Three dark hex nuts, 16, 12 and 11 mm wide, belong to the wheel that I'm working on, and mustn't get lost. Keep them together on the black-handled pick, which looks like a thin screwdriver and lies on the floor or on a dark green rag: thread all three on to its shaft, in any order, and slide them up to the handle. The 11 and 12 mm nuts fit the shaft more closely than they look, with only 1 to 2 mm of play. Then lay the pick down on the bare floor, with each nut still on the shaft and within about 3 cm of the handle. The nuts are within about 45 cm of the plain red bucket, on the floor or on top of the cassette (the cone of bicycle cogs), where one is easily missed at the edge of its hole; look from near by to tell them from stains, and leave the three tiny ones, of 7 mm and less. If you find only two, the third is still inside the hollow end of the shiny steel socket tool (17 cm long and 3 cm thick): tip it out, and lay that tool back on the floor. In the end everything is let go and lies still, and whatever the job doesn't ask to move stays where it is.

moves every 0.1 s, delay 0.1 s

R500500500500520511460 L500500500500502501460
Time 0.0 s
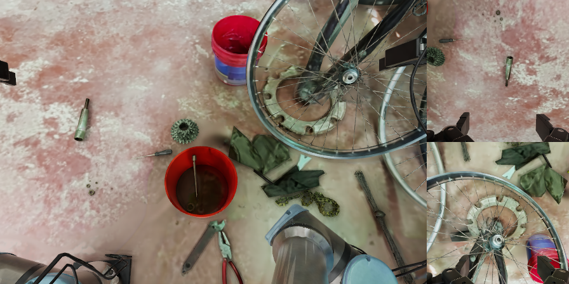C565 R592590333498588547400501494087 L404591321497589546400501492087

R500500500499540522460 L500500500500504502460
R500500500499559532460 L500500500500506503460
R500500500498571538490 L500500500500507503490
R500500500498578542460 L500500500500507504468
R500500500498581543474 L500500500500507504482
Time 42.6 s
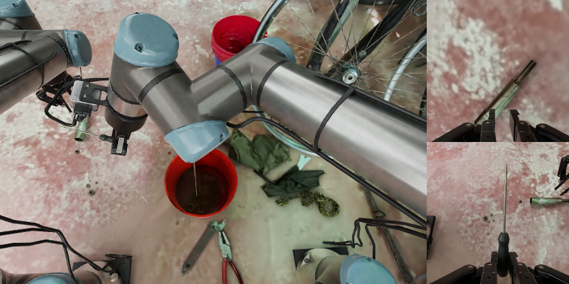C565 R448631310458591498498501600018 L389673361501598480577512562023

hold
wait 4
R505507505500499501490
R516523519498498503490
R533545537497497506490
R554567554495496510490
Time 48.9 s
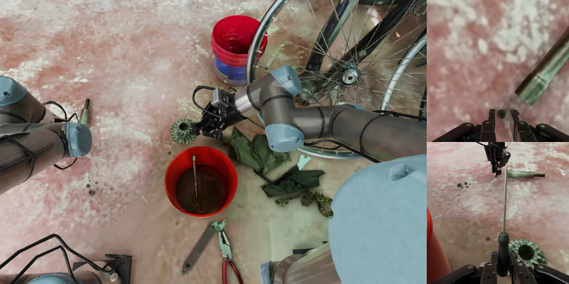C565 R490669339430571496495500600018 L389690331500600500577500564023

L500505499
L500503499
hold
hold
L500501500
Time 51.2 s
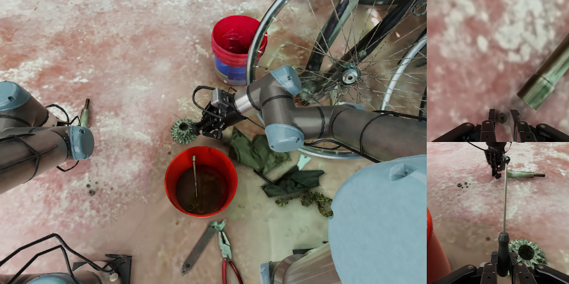C565 R490669339430571496495500600018 L389694331500600500576499565023

L500499500
L500498499
L500497499
L500496500
L500496500
L500496501
L500497501
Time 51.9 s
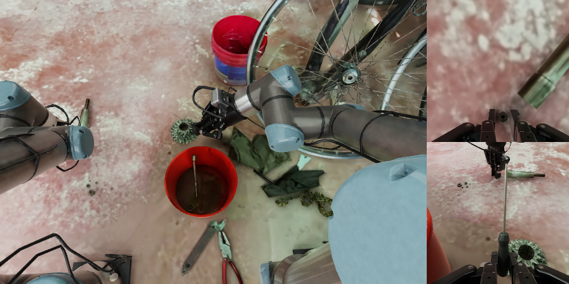C565 R490669339430571496495500600018 L389693330500600500576500565023

L500498501
L500498501
L500498501
hold
L500500501
L500503500
L500504499
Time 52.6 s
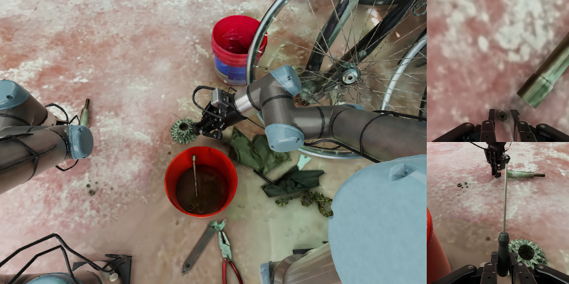C565 R490669339430571496495500600018 L389693331500600500576500565023

L500504499
L500504498
L500503498
L500502498
L500502499
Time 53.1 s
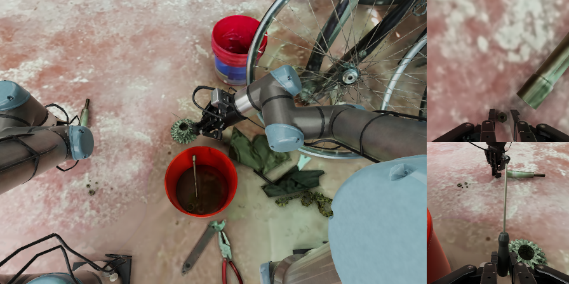C565 R490669339430571496495500600018 L389693331500600500576499565023

hold
hold
hold
L500500500500500500477
L500500500500500500477
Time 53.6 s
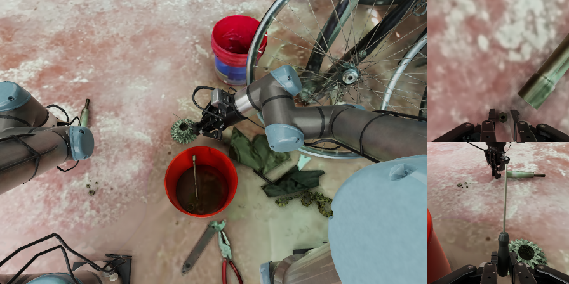C565 R490669339430571496495500600018 L389694330500600500576500565023

L500500500500500500477
hold
L501500500500500500489
L501500500500500500489
L501500500500500500489
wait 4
L500487499
L501475499
L501475499
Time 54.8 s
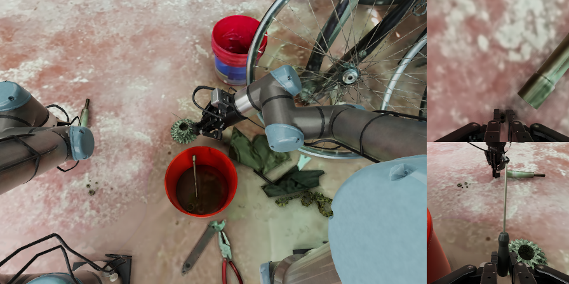C565 R490669339430571496495500600018 L389693330500600500576500565011

L501479501
L500487501
L500492501
L500496501
L500497501
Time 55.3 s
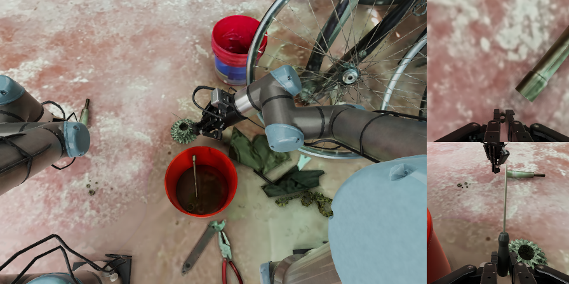C565 R490669339430571496495500600018 L389688330500600500576500565011

L500498501
hold
hold
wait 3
L526487507502506495490
L584455516507517485490
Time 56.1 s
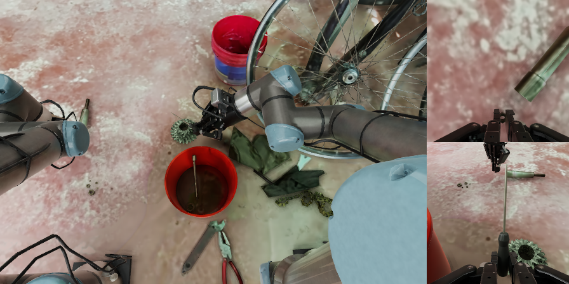C565 R490669339430571496495500600018 L389687330500600500576500565011

L639421515512529474490
L627427512511527477490
L597443505508521482490
L583449497507518484490
L555466495504512490490
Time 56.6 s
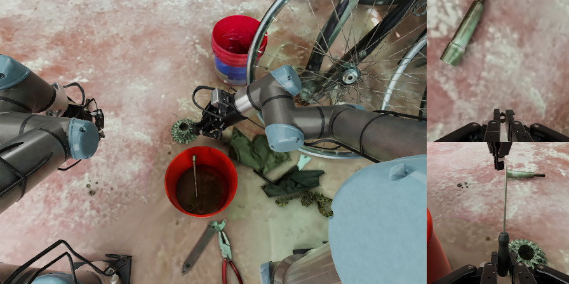C565 R490669339430571496495500600018 L417672335519598507586480547011

L538476496503509493490
L522486497501505496490
L511493498501503498490
L505497499
L502499499
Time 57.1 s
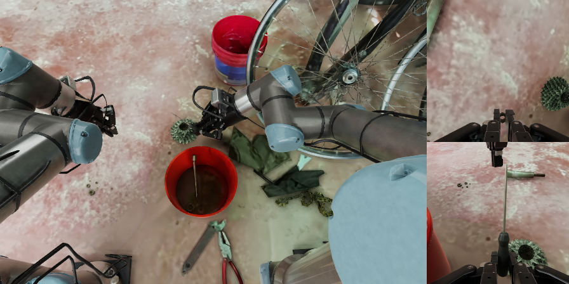C565 R490669339430571496495500600018 L430664334528596508588471538011

L501500500
hold
hold
L525487506501506495490
L583455514505519484490
L638421514508531473490
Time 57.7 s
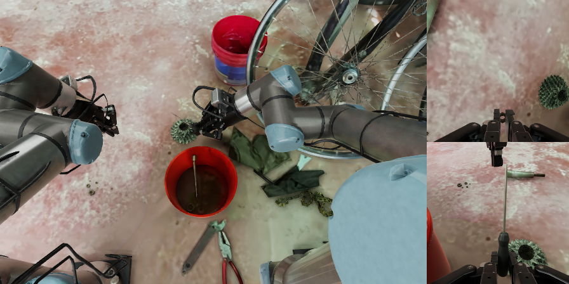C565 R490669339430571496495500600018 L433662334530595508588469535011

L626427511507529475490
L597443505506522481490
L582448498505519484490
L554465497503513489490
L537475498502509493490
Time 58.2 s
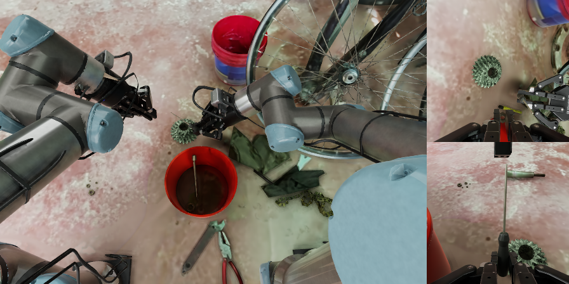C565 R490669339430571496495500600018 L465644337551586504585449510011

L521485499501505496490
L511492500500502498490
L505496500
L502498500
hold
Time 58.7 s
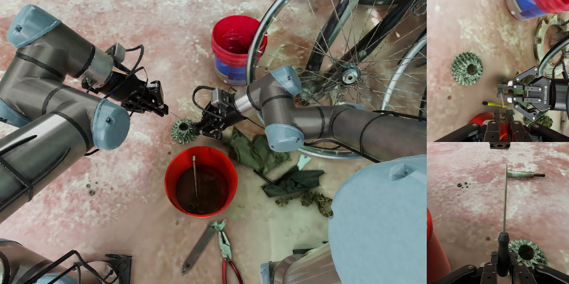C565 R490669339430571496495500600018 L472639337556583502583444504011

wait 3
L502503503
L506509506
L508511508500500501490
L507510507
L505507505
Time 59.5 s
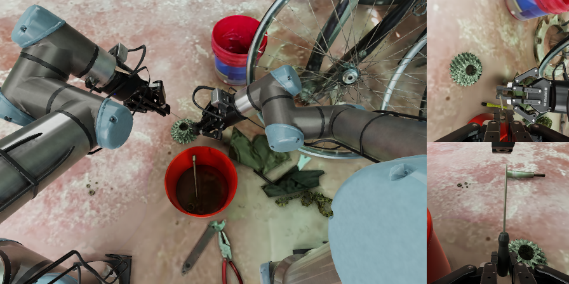C565 R490669339430571496495500600018 L473640337556583501583444505011

L503504503
L502502502
hold
hold
hold
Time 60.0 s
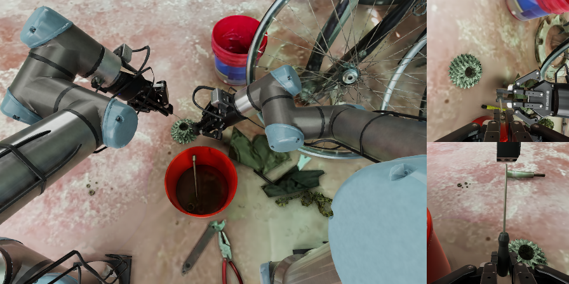C565 R490669339430571496495500600018 L475642339555584501583445505011

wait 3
L500500499
hold
L500501499
L501502499
L501503500
L501503500
L502503500
L502503500
L502503500
L502503500
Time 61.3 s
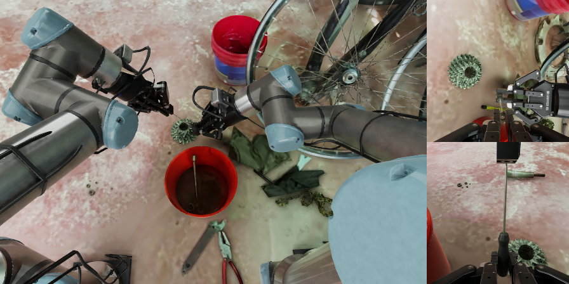C565 R490669339430571496495500600018 L475642339555583502583445505011

L502504500
L502504500
L502504500
L503505500
L503505500
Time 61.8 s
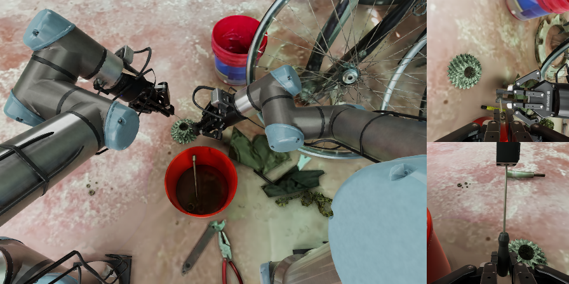C565 R490669339430571496495500600018 L475643339555583502583445505011

L503505500
L502504500
L501503501
L500502501
hold
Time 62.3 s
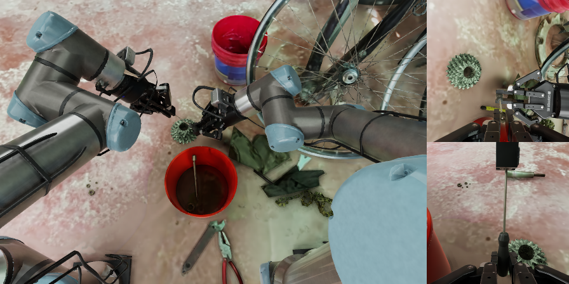C565 R490669339430571496495500600018 L476644338555583502583445505011

hold
hold
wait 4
L504504500
L507510500
L510515500
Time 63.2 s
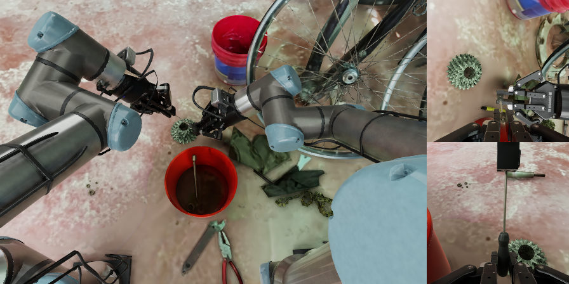C565 R490669339430571496495500600018 L476644339555583502583445505011

L512519499
L512519499
L512520498
L513520498
L513521498
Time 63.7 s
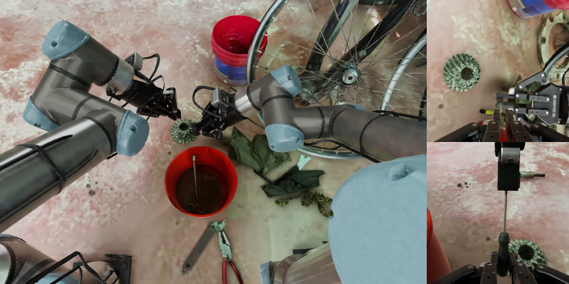C565 R490669339430571496495500600018 L479649339555583502583445505011

L514521499
L513520499
L509516499
L506511499
L503507499499500500516
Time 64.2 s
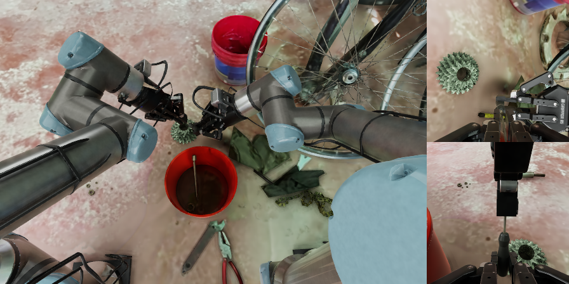C565 R490669339430571496495500600018 L483655339555583502583445505011

L502504499499500500516
L501502498499500500516
L501501498499501500516
L500500499500501500507
hold
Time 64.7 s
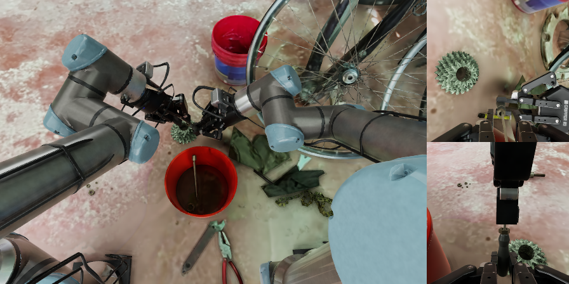C565 R490669339430571496495500600018 L484656339555583501583445505027

hold
hold
hold
hold
hold
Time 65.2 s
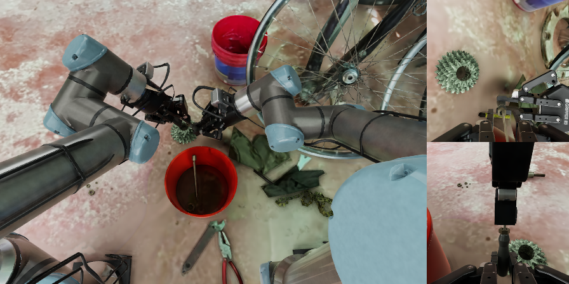C565 R490669339430571496495500600018 L484656339555584501583445504027

hold
L489482500
L477465500
L466449499
L459438499
L467450499
L477465499
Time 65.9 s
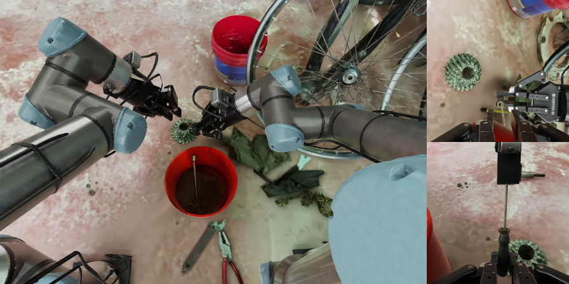C565 R490669339430571496495500600018 L478647339555584501583445504027

L487480499
L494490499
L498496499
hold
L502503500
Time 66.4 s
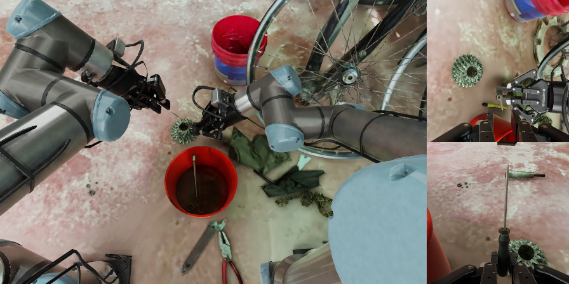C565 R490669339430571496495500600018 L472638339555584501583445504027

L502504500
L502504500
L502504500
L502504500
L501502500
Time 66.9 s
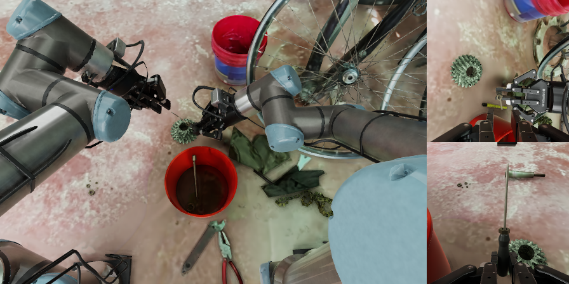C565 R490669339430571496495500600018 L472638339555583501583445504027

hold
hold
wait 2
L486514482499503505500
L454545443496510518500
L420573403494519529500
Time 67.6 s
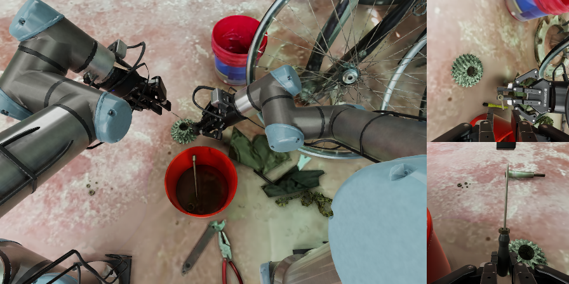C565 R490669339430571496495500600018 L471640337554584500584446504027

L427566411494518527500
L443550432495515520500
L449542440495514517500
L466527460497509511500
L476518473498506508500
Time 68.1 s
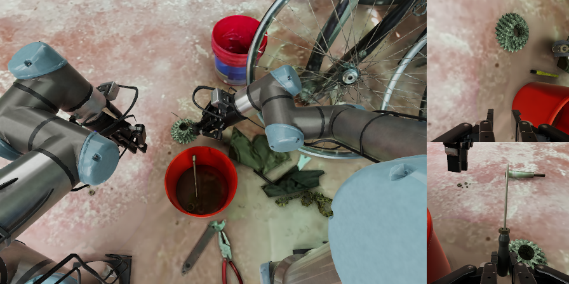C565 R490669339430571496495500600018 L453657315532594488594467492027

L486510484499504504500
L493505492499502502500
L497502496
L499501498
hold
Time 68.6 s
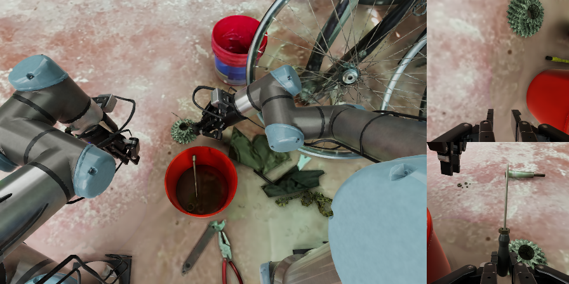C565 R490669339430571496495500600018 L448660309526595486595472488027

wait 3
L479511495500501505500
L441531481497503513500
L421540472495505517500
L430534475495504515500
L450524481496503510500
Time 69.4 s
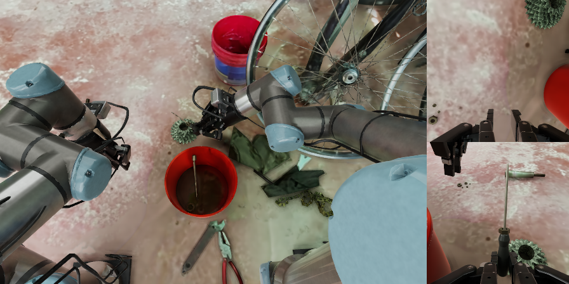C565 R490669339430571496495500600018 L441664307520597484597478487027

L471513488498502506500
L486506494499501503500
L493503497
L497501499
hold
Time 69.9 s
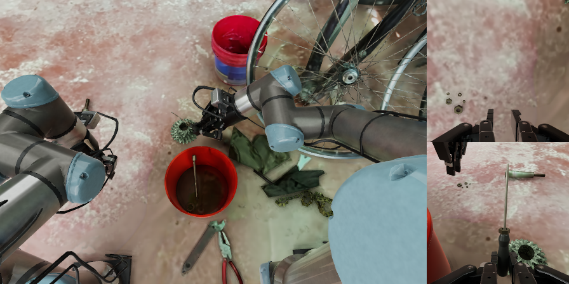C565 R490669339430571496495500600018 L428670302511597481598486485027

hold
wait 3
L480519496499500504500
L442553483497501512500
L422569473495502517500
L431560475495502515500
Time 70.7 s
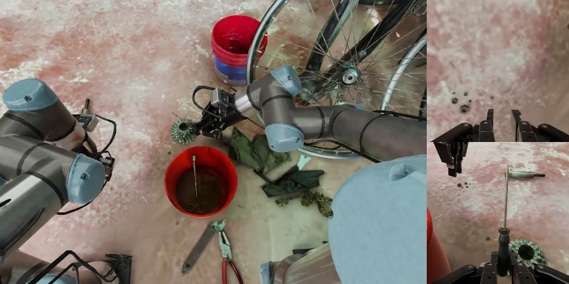C565 R490669339430571496495500600018 L423675301507598480598490485027

L451542480496501511500
L472523487498501506500
L486512493499500503500
L493506496
L497503498
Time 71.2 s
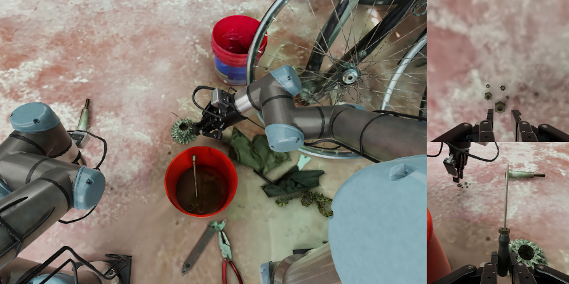C565 R490669339430571496495500600018 L409687296496597476599500484027

L498501499
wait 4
L501500500
L501501500
L501502500
L501503500500501500500
L501504499
